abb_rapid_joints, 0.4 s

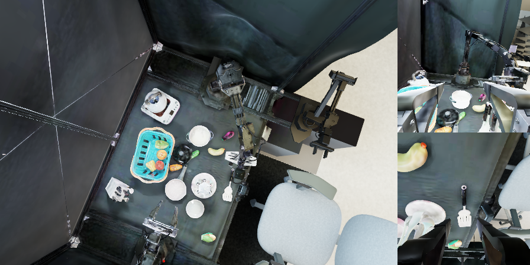R joints 37 3 18 -17 47 40, -233 -98 131, -6 43 -90, -99 -14 1, 40. L joints 1 -57 68 -4 -15 -3, 8 178 305, 2 -100 6, -99 -2 11, 61. Camera -52 -38 1478, 5 -11 -99, -93 -36 0
T_ROB_R: MoveAbsJ [37.2,3.0,18.2,-17.3,46.6,39.9], vmax, fine, tool0;
T_ROB_R: g_MoveTo 39.9;
T_ROB_L: MoveAbsJ [1.2,-56.7,68.1,-3.7,-14.9,-2.6], vmax, fine, tool0;
T_ROB_L: g_MoveTo 60.8;

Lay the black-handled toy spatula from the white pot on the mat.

Stop;
